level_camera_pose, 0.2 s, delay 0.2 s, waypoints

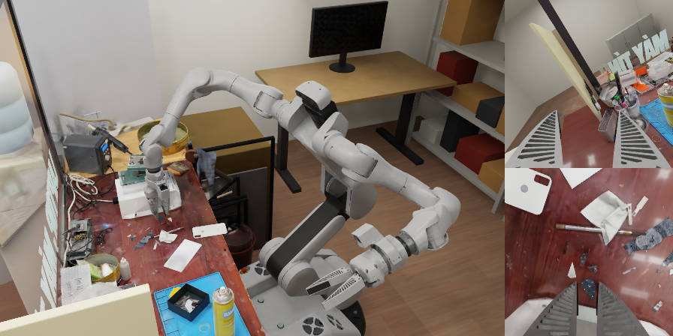R -395 1253 1472, 0 100 0, -83 0 -55, 33. L 162 865 712, -87 29 -41, -22 52 83, 99. Base. Camera 1275, 0 56 83, 100 0 0
R401813618500600500417500445033 L541716428413529459478552583099 B500500500

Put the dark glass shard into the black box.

R401815619500600499417500445034 L540716428413529459478552583100
